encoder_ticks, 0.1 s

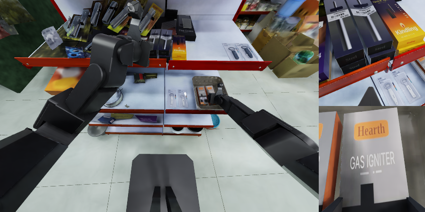R joints -28 28 38 -43 -46 -2 16, 662 -365 24, 71 -1 -71, -1 -100 0, 52. L joints 39 -24 -43 123 27 32 -74, 574 73 434, 79 -37 -49, -43 -90 0, 0. Torso joints 14. Base. Camera 216 26 656, 50 1 -87, 1 -100 -1
1725,2367,2477,1559,1528,2028,2229,52,2493,1777,1564,3442,2357,2412,1206,0,14,0,0,2048

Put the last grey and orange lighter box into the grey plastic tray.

1730,2368,2473,1553,1529,2023,2235,12,2493,1777,1564,3442,2358,2412,1206,0,14,0,0,2048
